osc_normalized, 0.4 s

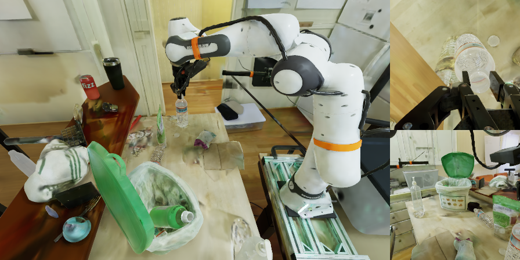R 552 -389 223, 1 0 -100, 50 87 1, 32. Camera 455 408 727, 2 -73 -68, -100 -3 0

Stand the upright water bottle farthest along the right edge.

[0.000, 0.000, 0.000, 0.000, 0.000, 0.000, 0.26]
